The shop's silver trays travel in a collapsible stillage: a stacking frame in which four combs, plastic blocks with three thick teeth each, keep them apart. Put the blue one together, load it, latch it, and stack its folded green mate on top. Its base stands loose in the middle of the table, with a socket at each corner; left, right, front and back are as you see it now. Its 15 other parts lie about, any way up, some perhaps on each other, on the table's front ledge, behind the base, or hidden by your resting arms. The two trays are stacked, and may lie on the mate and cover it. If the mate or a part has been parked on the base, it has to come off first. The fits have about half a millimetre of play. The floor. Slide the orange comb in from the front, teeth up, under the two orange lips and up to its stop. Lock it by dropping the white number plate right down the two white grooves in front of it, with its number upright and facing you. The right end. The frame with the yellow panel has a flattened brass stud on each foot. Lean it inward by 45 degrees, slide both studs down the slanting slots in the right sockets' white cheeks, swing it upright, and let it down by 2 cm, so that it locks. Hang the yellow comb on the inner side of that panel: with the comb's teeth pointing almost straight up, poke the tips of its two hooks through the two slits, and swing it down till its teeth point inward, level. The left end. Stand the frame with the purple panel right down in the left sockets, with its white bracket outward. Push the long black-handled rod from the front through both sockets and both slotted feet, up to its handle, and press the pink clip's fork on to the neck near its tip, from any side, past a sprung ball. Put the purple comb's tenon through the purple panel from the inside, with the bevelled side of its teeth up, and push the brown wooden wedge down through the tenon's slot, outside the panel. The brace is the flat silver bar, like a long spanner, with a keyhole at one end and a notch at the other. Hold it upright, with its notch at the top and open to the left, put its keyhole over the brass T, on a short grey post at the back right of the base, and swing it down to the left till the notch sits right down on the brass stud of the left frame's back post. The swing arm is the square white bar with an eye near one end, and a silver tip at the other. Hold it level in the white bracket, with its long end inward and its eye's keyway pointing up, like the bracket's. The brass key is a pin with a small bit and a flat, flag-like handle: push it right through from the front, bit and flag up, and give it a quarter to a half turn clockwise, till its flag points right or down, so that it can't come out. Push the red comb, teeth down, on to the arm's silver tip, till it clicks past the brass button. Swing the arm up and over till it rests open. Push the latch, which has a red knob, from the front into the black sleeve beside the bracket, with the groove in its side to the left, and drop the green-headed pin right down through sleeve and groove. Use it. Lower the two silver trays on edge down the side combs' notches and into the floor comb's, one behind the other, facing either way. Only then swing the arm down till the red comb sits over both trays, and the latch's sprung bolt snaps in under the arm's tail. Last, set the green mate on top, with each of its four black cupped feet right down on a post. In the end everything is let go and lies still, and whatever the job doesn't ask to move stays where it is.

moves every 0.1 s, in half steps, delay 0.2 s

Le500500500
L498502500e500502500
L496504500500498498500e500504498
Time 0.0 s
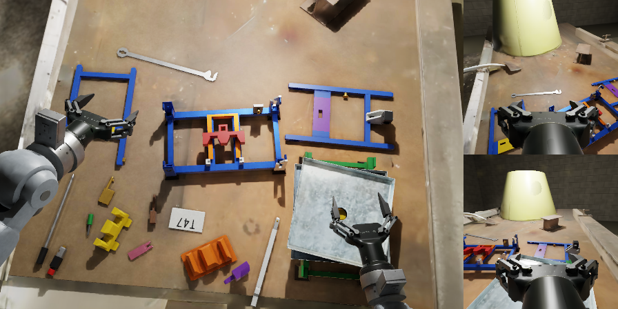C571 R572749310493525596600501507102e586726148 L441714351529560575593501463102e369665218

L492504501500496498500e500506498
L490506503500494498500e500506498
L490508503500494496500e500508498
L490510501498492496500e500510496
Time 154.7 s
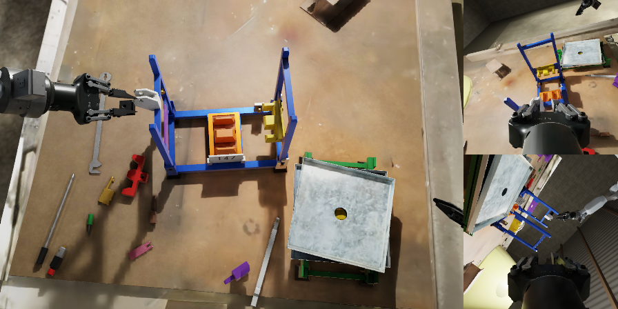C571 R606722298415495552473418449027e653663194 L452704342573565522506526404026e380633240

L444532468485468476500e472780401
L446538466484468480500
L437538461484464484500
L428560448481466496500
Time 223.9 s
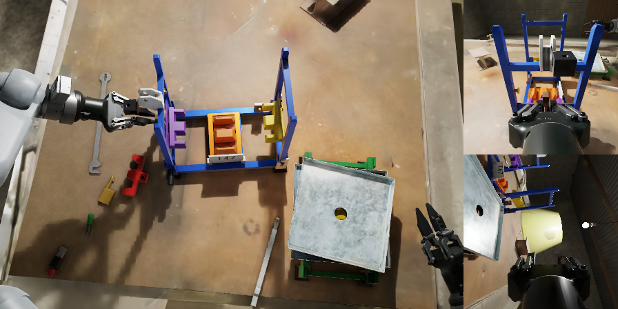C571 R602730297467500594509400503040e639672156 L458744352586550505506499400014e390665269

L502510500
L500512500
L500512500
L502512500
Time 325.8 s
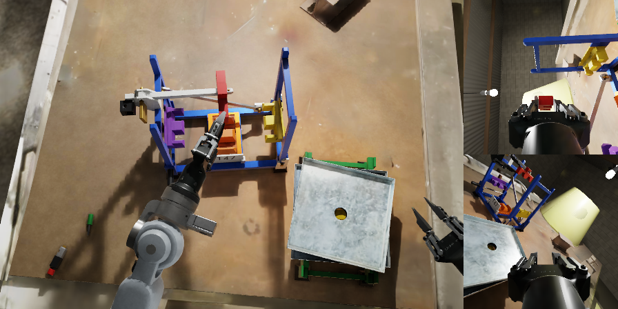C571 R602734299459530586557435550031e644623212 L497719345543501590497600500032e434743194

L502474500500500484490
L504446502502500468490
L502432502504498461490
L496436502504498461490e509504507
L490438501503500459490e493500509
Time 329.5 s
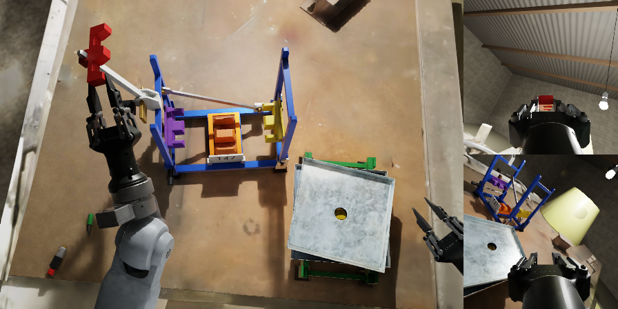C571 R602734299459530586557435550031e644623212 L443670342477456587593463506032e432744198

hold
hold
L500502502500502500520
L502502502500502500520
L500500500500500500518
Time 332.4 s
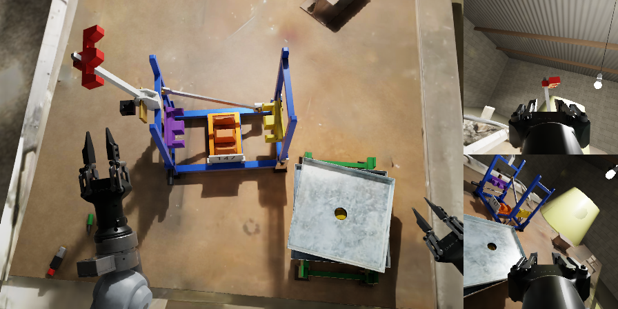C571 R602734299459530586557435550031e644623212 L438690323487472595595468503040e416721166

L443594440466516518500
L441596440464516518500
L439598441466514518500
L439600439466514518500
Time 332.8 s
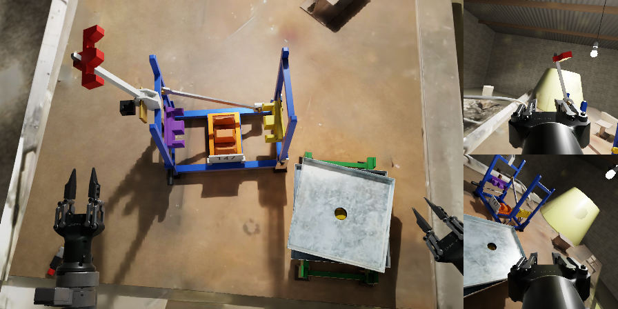C571 R602734299459530586557435550031e644623212 L428709310502495600598479497040e406690148

L437602439464516516500
L437600439464516516500e477414507
L435600439464516516500
L436602437464516516500
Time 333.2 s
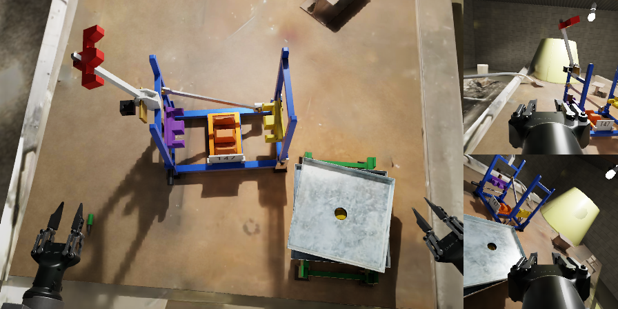C571 R602734299459530586557435550031e644623212 L418726299512517598599488490040e404671144

L432600437466514516500
L434600437466514516500
L434598437464516516500
L434596437466516516500
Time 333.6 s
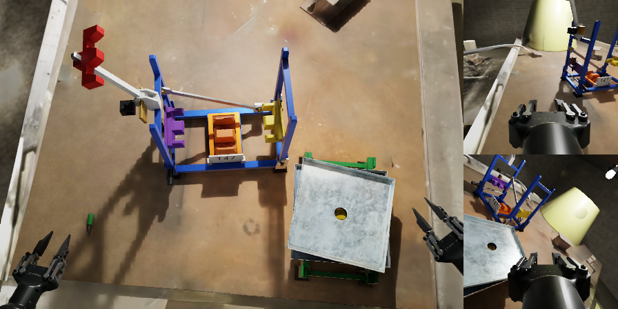C571 R602734299459530586557435550031e644623212 L405749284521545587598495479040e397657149

L434596437466516516500
L443586444469512514500
L449570456475510511500
L466550466481508506500
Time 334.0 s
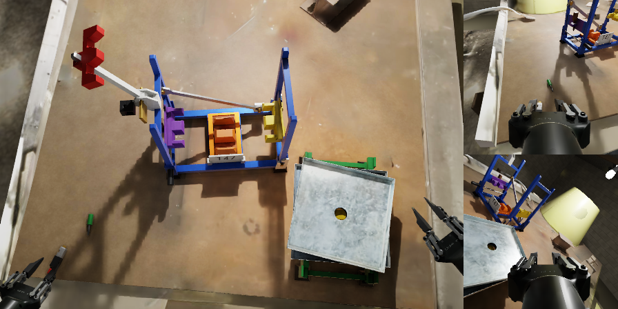C571 R602734299459530586557435550031e644623212 L394769272524567570595499468040e390652157

L475534475487506506500
L486518487494502503500
L493508495
hold
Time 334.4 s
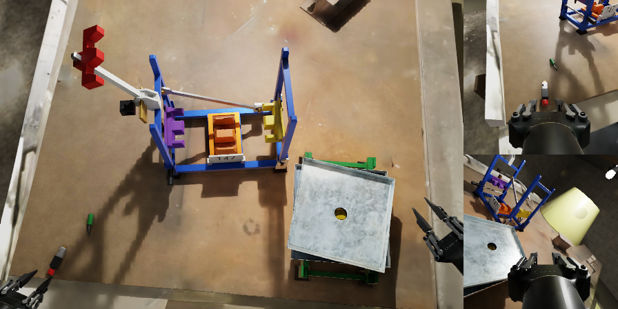C571 R602734299459530586557435550031e644623212 L387777266524576561593500463040e386651162

hold
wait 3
L507514511
L510524519
L510520515
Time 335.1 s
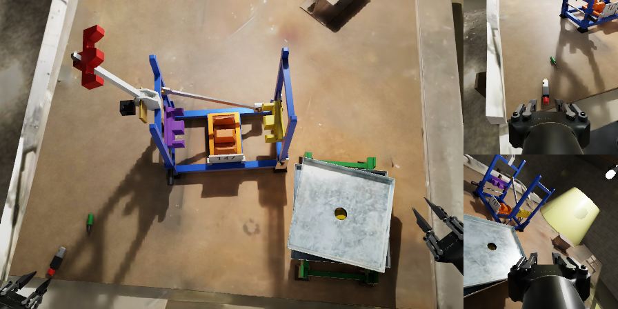C571 R602734299459530586557435550031e644623212 L387779266524576561593500463040e385652163

L503518510
L503518510
L503516512
L501510506
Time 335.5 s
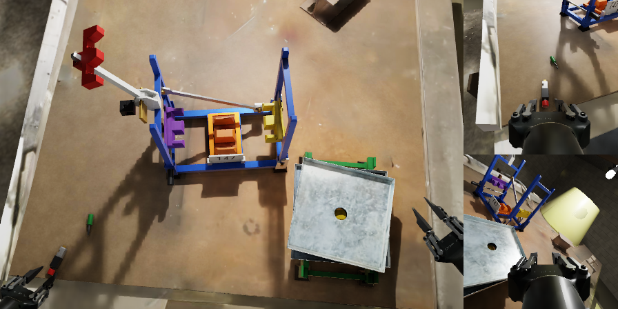C571 R602734299459530586557435550031e644623212 L389783269524576561593500463040e383655166

L500508504
L501510506
L503512508
L503512508
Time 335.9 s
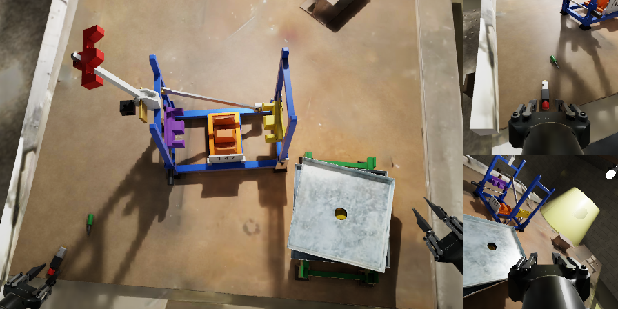C571 R602734299459530586557435550031e644623212 L390785270524576561593500463040e382657168

L500508504
L500504502
hold
hold
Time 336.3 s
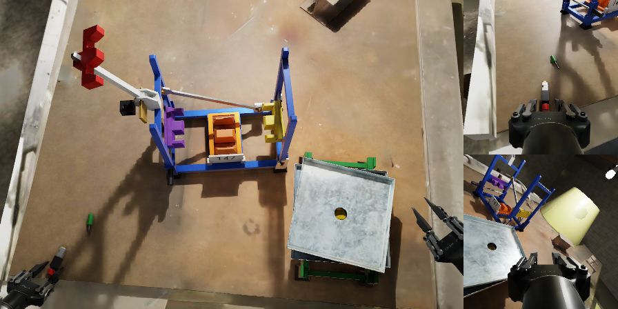C571 R602734299459530586557435550031e644623212 L390786272524576561593500463040e381658169

hold
L498502500498500500460
L500500500498500500460
L500498500500500500472
L500498500500500500483
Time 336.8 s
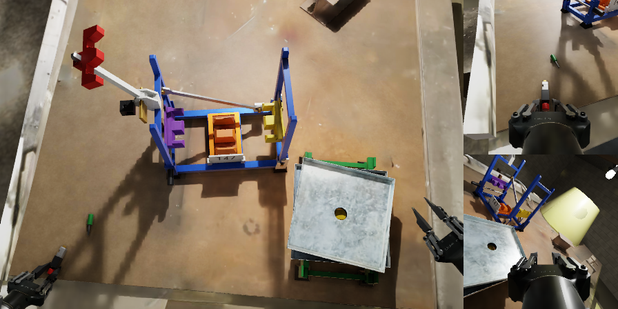C571 R602734299459530586557435550031e644623212 L390787272524576560593500463023e381658169

L500498500500500500483
L500498500500500500483
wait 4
L500484498
L500468498
L505454506
L511446511
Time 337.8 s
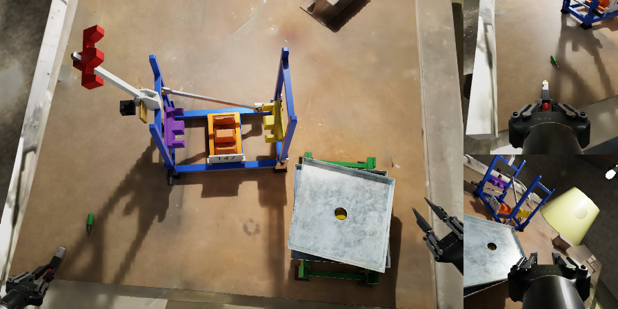C571 R602734299459530586557435550031e644623212 L390785272524577560593500463018e381657168

L529444527502496500490
L543448539504492500490
L565436555504490500490
L574428564504488500490
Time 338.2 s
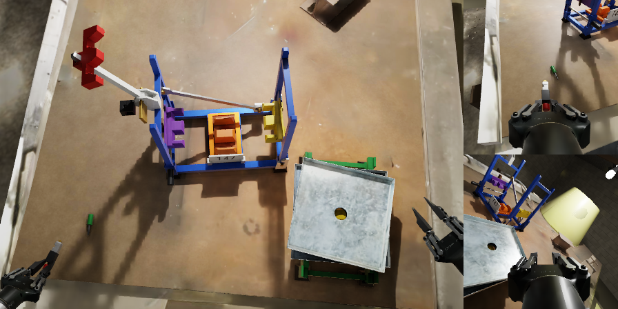C571 R602734299459530586557435550031e644623212 L393774275522576561594500466018e384653165

L587418573506488497490
L587416574504488498490
L587412574506488499490
L589412576506490499490
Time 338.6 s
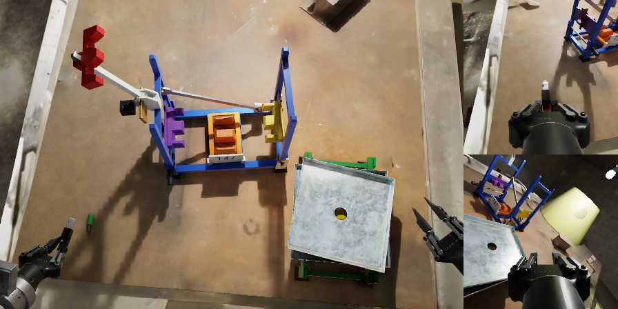C571 R602734299459530586557435550031e644623212 L406761287515576563597500477018e385655164

L589414574504490500490
L585412577506488499490e449516599
L585412575506488499490e444500625
L583416571504490502490
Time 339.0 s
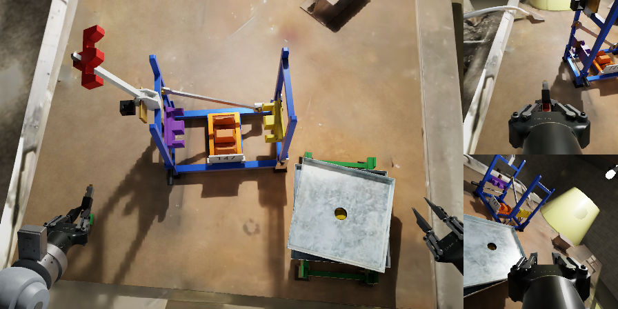C571 R602734299459530586557435550031e644623212 L422744303508575566599499489018e379663174

L579414573506490501490
L577414574506488501490
L566426565506490501490
L553436556506492499490
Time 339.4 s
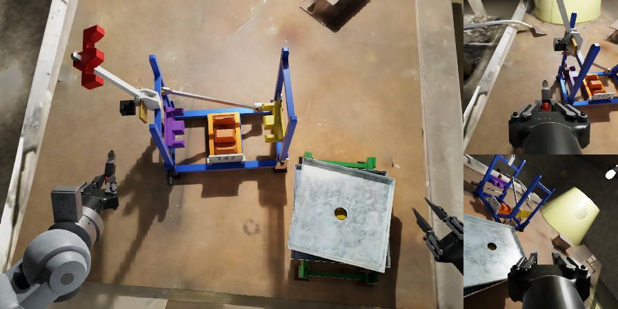C571 R602734299459530586557435550031e644623212 L436730315502574567600499498018e370664200

L533458540504492500490
L520468532504494502490
L508486515
L501492508
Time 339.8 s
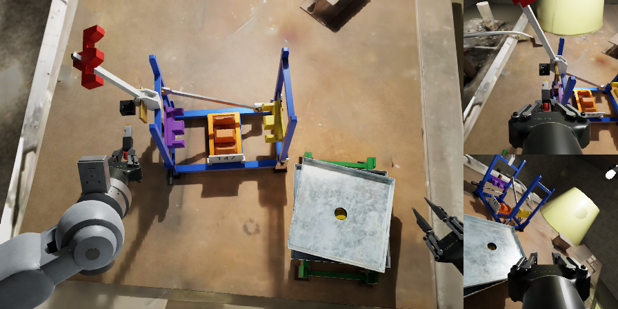C571 R602734299459530586557435550031e644623212 L448717326497572569600500505018e370661228

L498496502
L498498504
L498496504
L498498504
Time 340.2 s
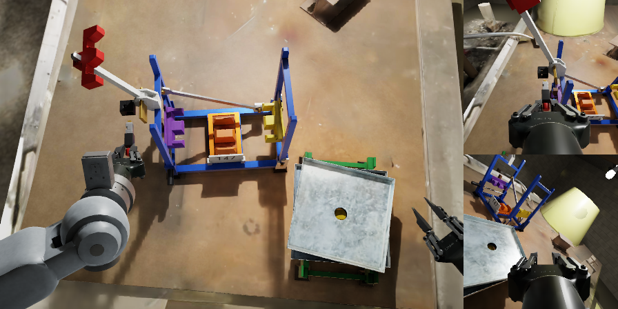C571 R602734299459530586557435550031e644623212 L449716327496572570600500505018e371660231

L498498502
L498498502
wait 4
L499498508
L498500514
L498502516
L498504514
L499504508
L500504504
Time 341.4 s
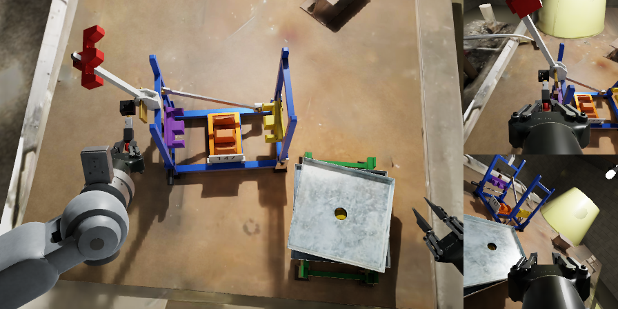C571 R602734299459530586557435550031e644623212 L448715330496571570600499506018e371660232

hold
hold
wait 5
L498500504500500498490
L499500508
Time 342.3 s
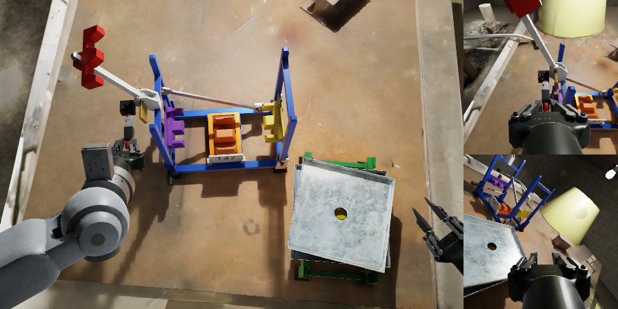C571 R602734299459530586557435550031e644623212 L448716331496572570600500506018e371660233

L495500511
L497500510
L499500510
L499500510
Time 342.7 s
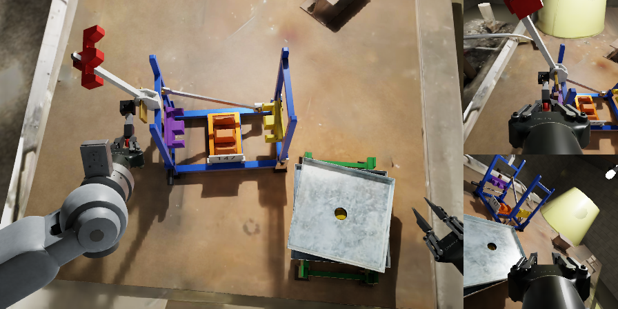C571 R602734299459530586557435550031e644623212 L448716332497572570600499506018e372660233

L497500512
L498498514
L498498516
L498498518
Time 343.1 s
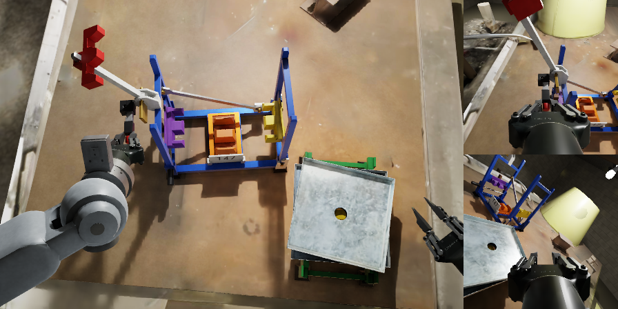C571 R602734299459530586557435550031e644623212 L448716334497572569600499505018e372660235

L498496518
L498496516
L497496510
L497496512
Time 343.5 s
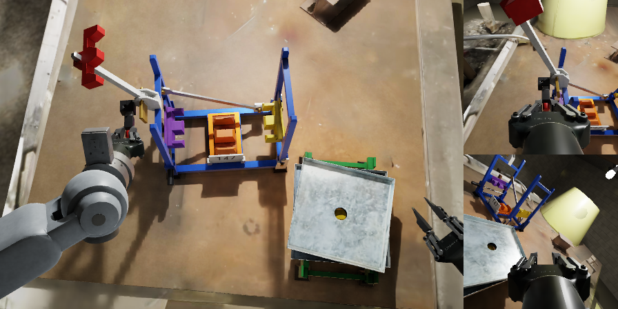C571 R602734299459530586557435550031e644623212 L448716337497572569600499505018e372659237

L498496514
L499496512
L499496506
L498496502
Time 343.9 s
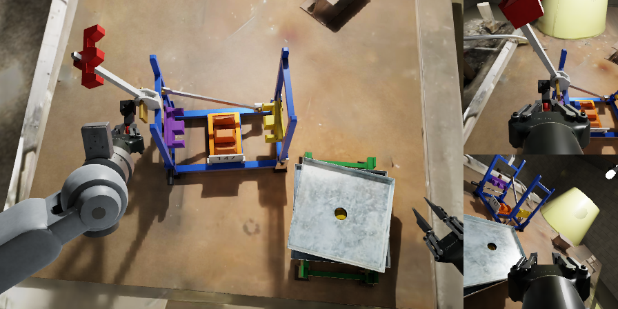C571 R602734299459530586557435550031e644623212 L448716339497572569600499505018e373659238

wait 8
L500498502502498502514
L500498502502498502514
L502502500500500500512
L504506496
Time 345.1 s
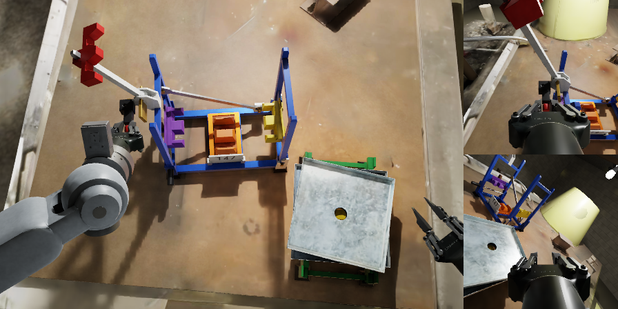C571 R602734299459530586557435550031e644623212 L447716340496571570600499506019e373659238

L502506496
L502506496
L502506496
L502496486
L503484475
L506470463
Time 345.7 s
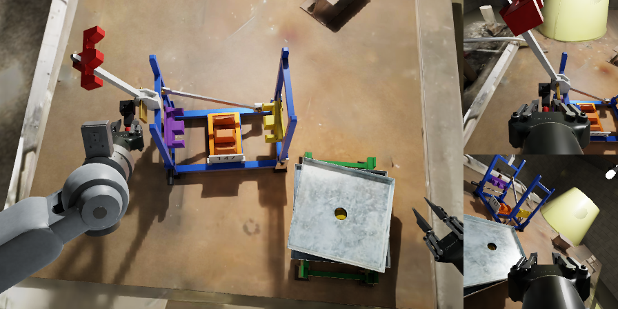C571 R602734299459530586557435550031e644623212 L447715340496571571600499507031e373659238

L507464455
L506472465
L505482477
L502496486
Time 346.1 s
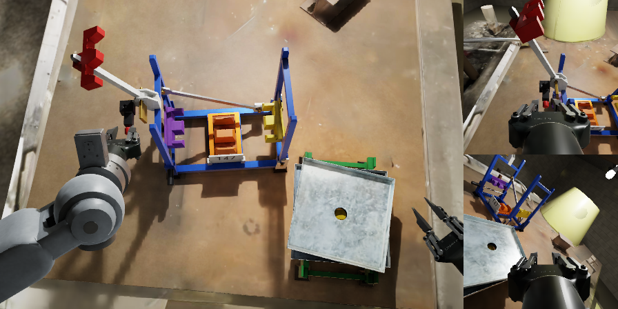C571 R602734299459530586557435550031e644623212 L447708333496571570600499507031e372659235

L503502494
L502506496
L502506496
L502506496
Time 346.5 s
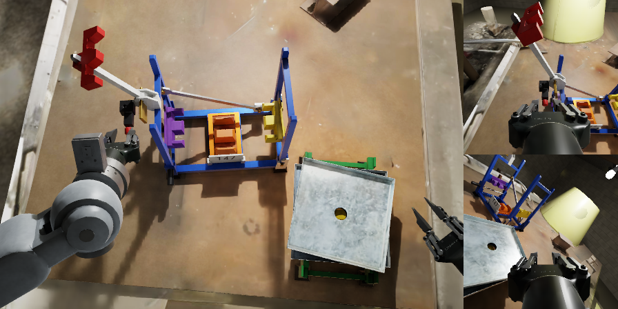C571 R602734299459530586557435550031e644623212 L448706332496571571600499507031e372659234

L502506496
L502506496
L502506496
L502504498
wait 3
L503496510505504506490
L506492521507506511490
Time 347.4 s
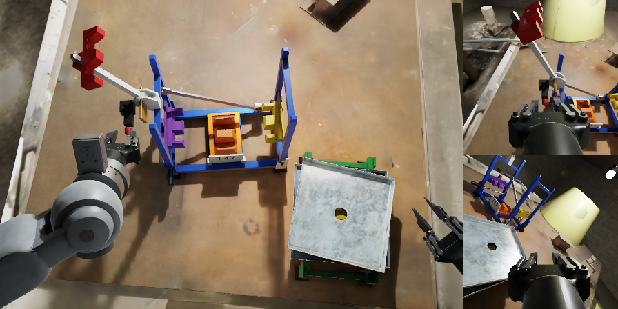C571 R602734299459530586557435550031e644623212 L448707331496571570600499506031e372659234

L519484540515510522493
L523476560524514531500
L537474562526520535500
L543474561527524539500
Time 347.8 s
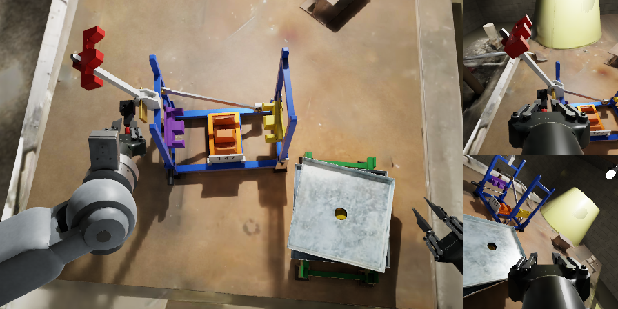C571 R602734299459530586557435550031e644623212 L450703338492563577599512501022e374658241

L554476550527530541500
L561482539525532539500
L567488522523534540500e522478536
L570490512521536540500e519472528
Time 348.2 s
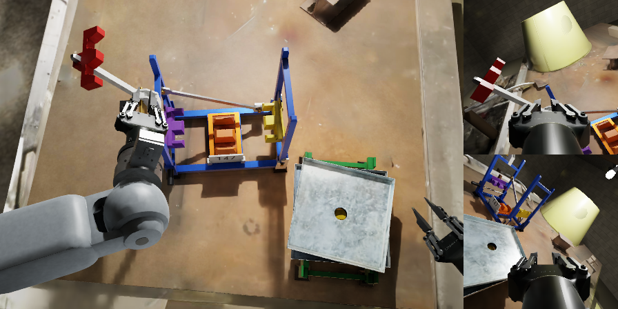C571 R602734299459530586557435550031e644623212 L459697349492545589592538490022e379656253

L572498496517538540500
L573506484513540539500
L573518467511542539500
L570524460509542539500e506462501
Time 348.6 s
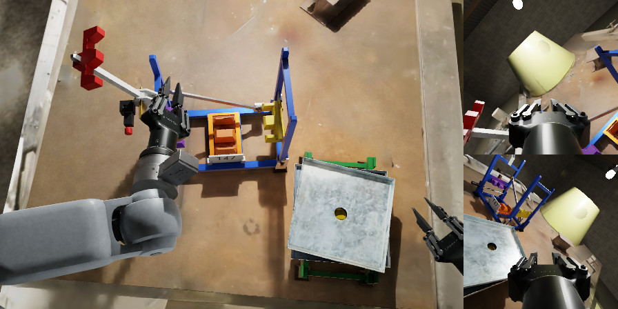C571 R602734299459530586557435550031e644623212 L473694352506528596572566476022e383652259

L563542448503542540500e506450495
L558544443503542540500
L545560434498542538500
L540568429494544537500
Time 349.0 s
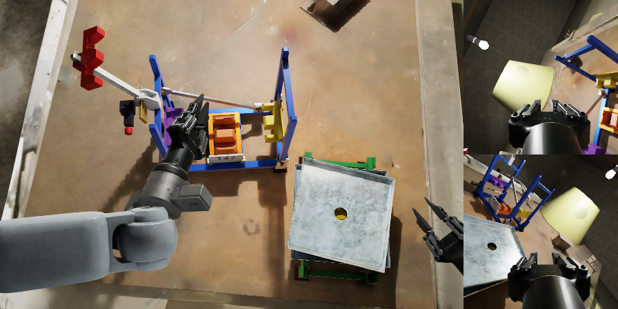C571 R602734299459530586557435550031e644623212 L490701343531528591534586462022e384645258

L522580427490544535500e505438477
L510584426490544535500e514428482
L490594431488542538500
L478598432484542536500
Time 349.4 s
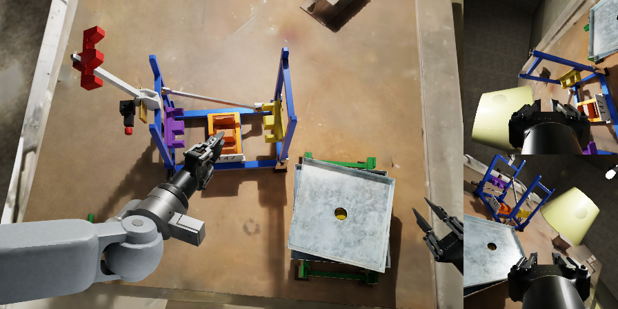C571 R602734299459530586557435550031e644623212 L497716328550542576495588453022e384636254

L457598443484542534500
L444598450484542532500e511466487
L425598460482540532500e509478495
L418592467481538530500
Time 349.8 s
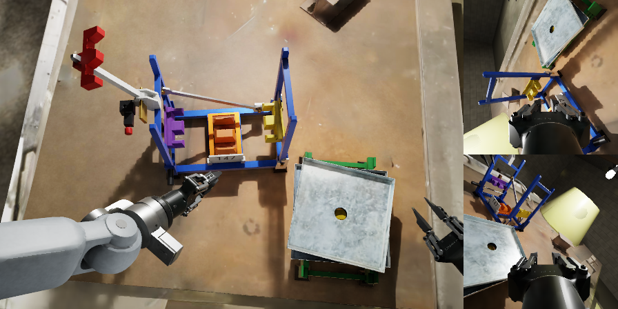C571 R602734299459530586557435550031e644623212 L493736313558564551458577452022e387624252

L405586479481536530500
L397582482481536530500
L388574491483534530500e504512518
L383568495483532530500e496524517
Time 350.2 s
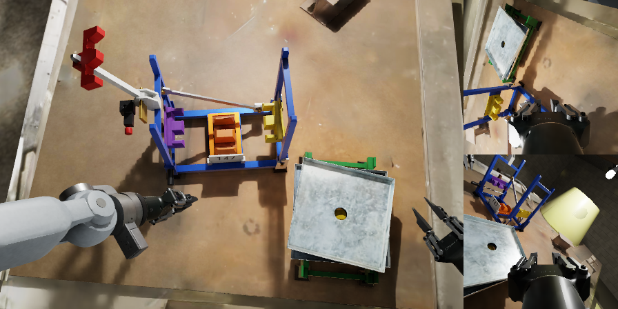C571 R602734299459530586557435550031e644623212 L476755304553581523429558460022e391620254

L384556503483532526500
L380552506483532528500
L375542514485530530500e516518534
L373534517485530530500e514522531
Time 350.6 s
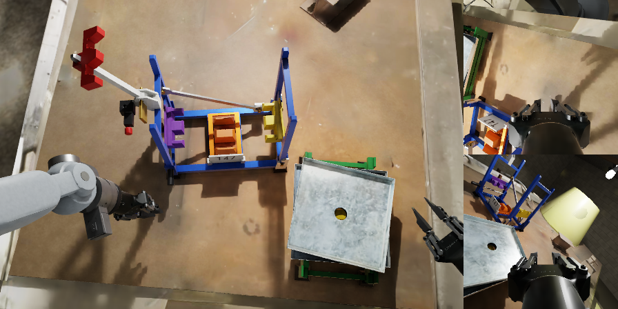C571 R602734299459530586557435550031e644623212 L453768300538592499410536474022e394622260

L374524525487528528500
L372520525487528528500
L390514523491522525500
L408512519492518521500
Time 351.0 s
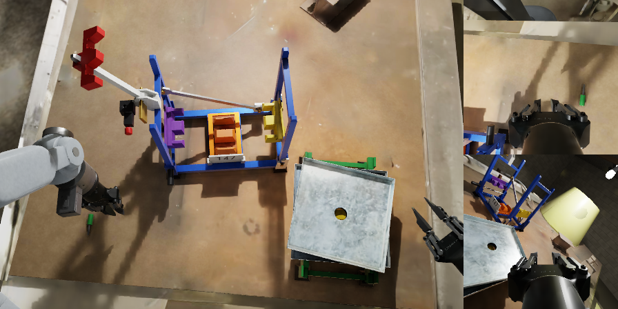C571 R602734299459530586557435550031e644623212 L427775302516597481401515494022e399625268

L437508511494514515500e542496535
L451506508497508512500
L474502503499504506500
L492500501e511498507
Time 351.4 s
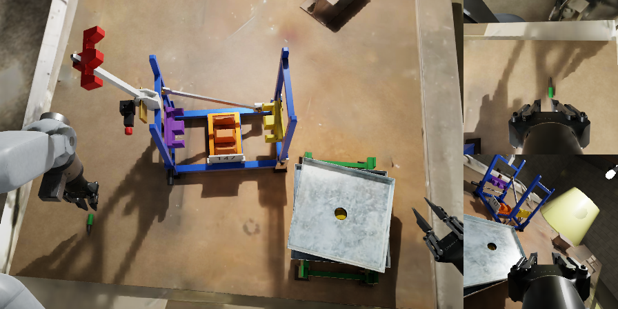C571 R602734299459530586557435550031e644623212 L411777305500597475400501506022e405626274

hold
hold
hold
hold
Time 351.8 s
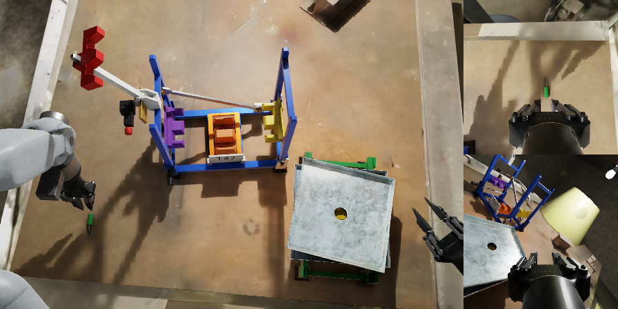C571 R602734299459530586557435550031e644623212 L409777305498597475400500507022e407626276

L497520494
L495534489
L496534484
L497526490e512514517
L500514496e518506516
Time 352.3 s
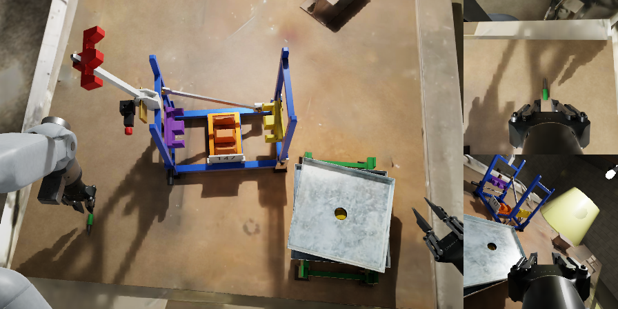C571 R602734299459530586557435550031e644623212 L408782303498597475400500507022e407628277

L498512496
L498514496
L499516494
L502514498
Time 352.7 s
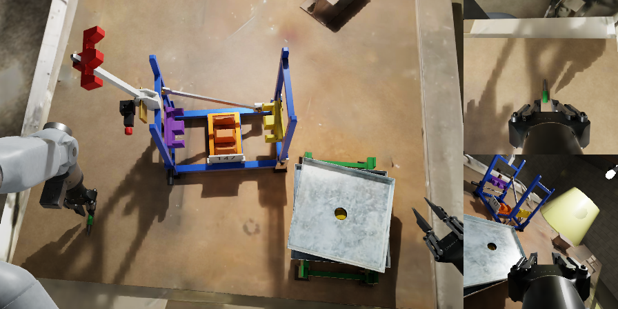C571 R602734299459530586557435550031e644623212 L408785302498597475400500507022e409630279

L502514498
L500514498
L500510498
L500506500
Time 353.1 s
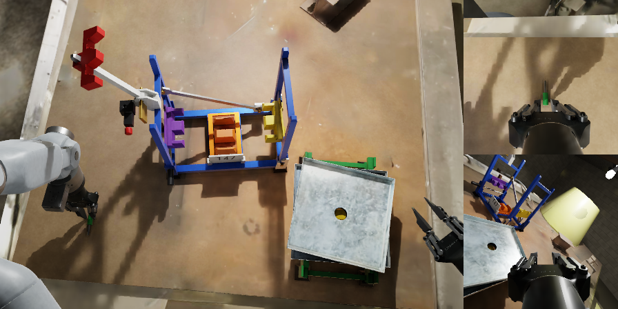C571 R602734299459530586557435550031e644623212 L408788301498597475400500507022e409632280

L500506500e507504505
L500506500
L500506500
L500506500
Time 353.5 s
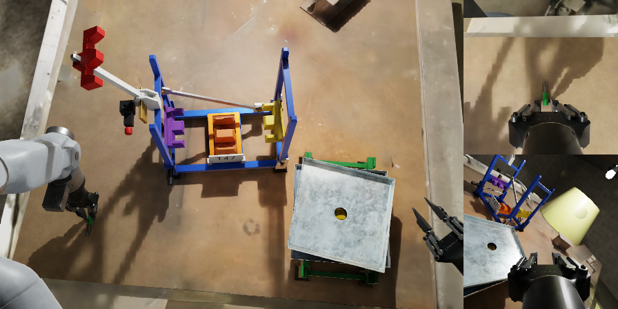C571 R602734299459530586557435550031e644623212 L408788301498597475400499507021e410632281

L500506500
L500506500
L500506500
L500506500
L500506500
L500506500
L500506500
L500506500
L500506500500500500479
L500506500500500500479
L506504499500500498488
